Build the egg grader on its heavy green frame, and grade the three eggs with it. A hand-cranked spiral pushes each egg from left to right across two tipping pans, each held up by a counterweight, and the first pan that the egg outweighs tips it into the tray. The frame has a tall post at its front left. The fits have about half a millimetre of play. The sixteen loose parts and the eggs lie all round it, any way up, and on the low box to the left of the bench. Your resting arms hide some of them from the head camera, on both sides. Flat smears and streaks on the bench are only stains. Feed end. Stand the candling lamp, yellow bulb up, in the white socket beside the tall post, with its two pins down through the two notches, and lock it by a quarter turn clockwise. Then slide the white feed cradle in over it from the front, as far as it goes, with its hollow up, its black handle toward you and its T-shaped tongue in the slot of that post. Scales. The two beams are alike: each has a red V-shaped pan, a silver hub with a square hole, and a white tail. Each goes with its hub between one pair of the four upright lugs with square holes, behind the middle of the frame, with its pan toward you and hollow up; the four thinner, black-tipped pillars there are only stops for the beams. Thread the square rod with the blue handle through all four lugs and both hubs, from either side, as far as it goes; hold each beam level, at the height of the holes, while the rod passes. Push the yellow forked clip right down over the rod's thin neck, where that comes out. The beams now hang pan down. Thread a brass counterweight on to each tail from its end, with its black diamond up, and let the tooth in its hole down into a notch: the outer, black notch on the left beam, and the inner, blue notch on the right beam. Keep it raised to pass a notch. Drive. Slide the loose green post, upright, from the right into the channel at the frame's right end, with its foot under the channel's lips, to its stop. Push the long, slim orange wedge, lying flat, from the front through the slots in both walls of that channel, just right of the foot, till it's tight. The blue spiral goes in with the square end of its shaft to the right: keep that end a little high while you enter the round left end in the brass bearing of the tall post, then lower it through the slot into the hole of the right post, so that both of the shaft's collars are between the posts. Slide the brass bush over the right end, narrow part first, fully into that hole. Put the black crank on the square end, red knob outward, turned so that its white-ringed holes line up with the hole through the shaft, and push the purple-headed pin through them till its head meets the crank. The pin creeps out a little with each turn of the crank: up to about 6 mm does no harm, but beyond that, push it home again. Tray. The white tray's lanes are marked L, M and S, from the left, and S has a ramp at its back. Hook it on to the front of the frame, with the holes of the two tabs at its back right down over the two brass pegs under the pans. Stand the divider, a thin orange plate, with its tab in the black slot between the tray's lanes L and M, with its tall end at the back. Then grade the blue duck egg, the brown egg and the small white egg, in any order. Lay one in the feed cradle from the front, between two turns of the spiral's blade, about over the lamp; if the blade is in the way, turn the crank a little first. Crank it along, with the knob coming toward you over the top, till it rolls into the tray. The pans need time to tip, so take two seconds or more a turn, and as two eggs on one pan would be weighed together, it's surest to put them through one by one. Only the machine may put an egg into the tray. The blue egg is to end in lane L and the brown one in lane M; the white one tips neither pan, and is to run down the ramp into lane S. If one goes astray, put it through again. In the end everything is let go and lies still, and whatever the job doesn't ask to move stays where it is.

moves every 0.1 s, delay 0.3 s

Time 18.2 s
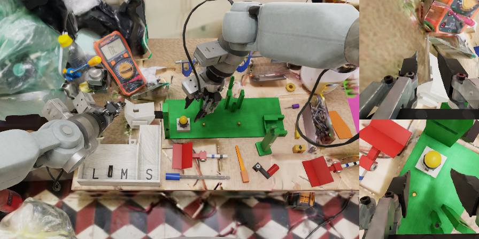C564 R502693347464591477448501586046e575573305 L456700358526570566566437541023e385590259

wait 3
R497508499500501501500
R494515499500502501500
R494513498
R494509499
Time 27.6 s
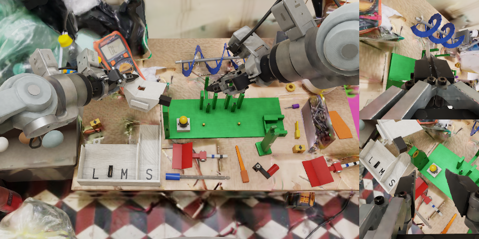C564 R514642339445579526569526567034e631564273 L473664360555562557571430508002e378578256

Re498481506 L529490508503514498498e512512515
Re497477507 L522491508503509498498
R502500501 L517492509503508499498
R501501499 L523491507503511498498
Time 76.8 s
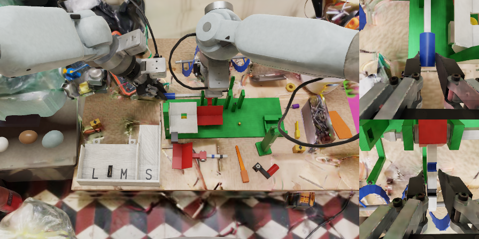C564 R517692374500596527400500500017e579579303 L487693360550586501502501400018e418566302

hold
hold
hold
R500487496
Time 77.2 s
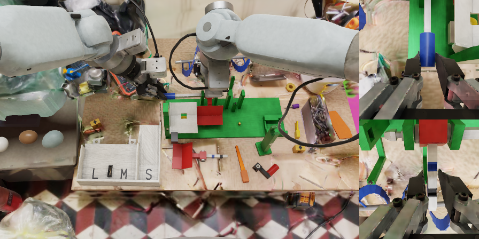C564 R517692374500596527400500500017e581578303 L487693360550587501502500400018e419566302

R500473492
R498466487500498500500
R497468482500495500500
R499479471498490499511
R500487464497486498511
R501494470498488498508
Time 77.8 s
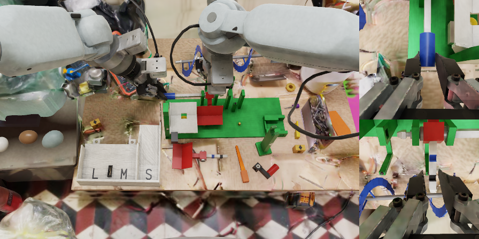C564 R518683370501596526400501498017e585574303 L487693360550587501502500400018e419566302

R500497476498486498500
R501497477497482497500
R501498479496481497500
R501499482496481497500e497477505
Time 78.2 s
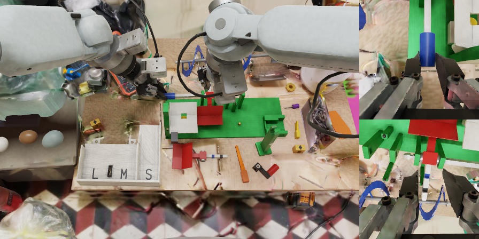C564 R519678358498597523402504479027e592568302 L487693360550587501502500400018e419566302

R502499485497482496500e492472507
R503498488497481495500
R501500487496481496500
R501501487497481496500e486472507
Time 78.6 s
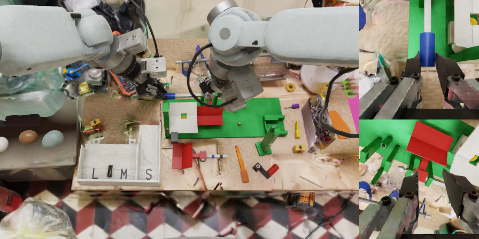C564 R519678351497598517412506453027e593562302 L487693360550587501502500400018e419566302

R501500486497481496500e477460509
R503498488497481496500
R505500489497481496500
R505501487497481496500e476473504
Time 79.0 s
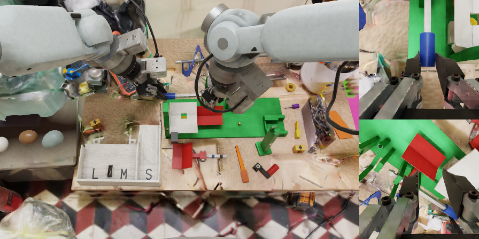C564 R519678345498599511429506430027e588552305 L487693360550587501502500400018e419566302

R503504485497481496500e474477504
R503507485497481495500
R503514481497482495500
R502519479496482496500
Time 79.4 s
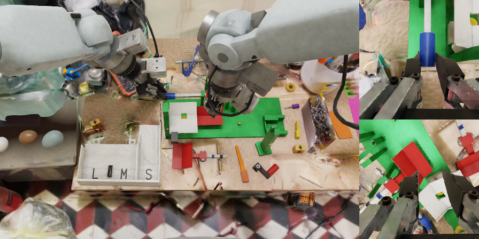C564 R520678340500600507450506413027e579542307 L487693360550587501502500400018e419566302

R502523478496484497500e474499503
R502525479497487498500e475503503
R503515489499492498500
R503514490499494498500
